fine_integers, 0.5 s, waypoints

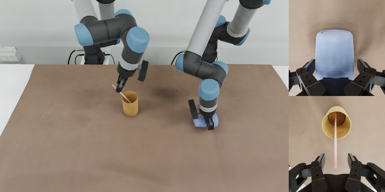R 519 -143 213, -6 -31 -95, 99 -16 -1, 48. L 596 292 28, -3 25 -97, -100 -9 1, 85. Camera 1052 -37 870, -58 1 -81, 0 100 1
51852,-14293,21293,22130,18933,-3690,4791,59628,29214,2846,-21802,20013,2878,8473

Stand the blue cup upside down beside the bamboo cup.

51815,-14175,21274,22105,18949,-3691,4795,59803,27899,2751,-19305,17676,6635,8499
